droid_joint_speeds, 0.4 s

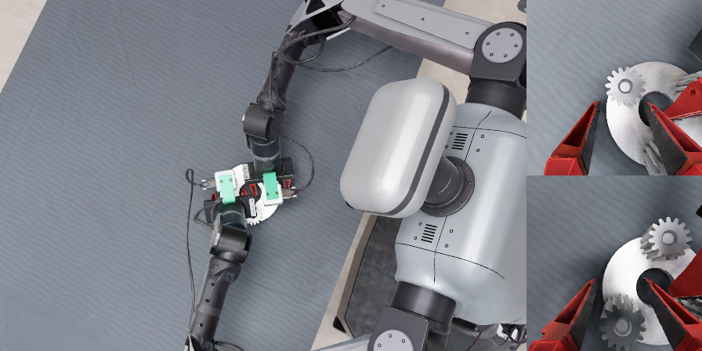R joints 11 161 -73 -17 -66 -33, 300 25 14, -23 40 -88, 87 49 0, 59. L joints -8 143 -60 50 56 -29, 379 75 18, 27 -47 -84, -87 -50 0, 55. Camera 237 226 1376, 6 -16 -98, -93 -37 0

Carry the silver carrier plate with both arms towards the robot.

[0.00, 0.00, 0.00, 0.00, 0.01, 0.00, 1.00, 0.00, -0.01, 0.00, 0.00, -0.01, -0.01, 1.00]
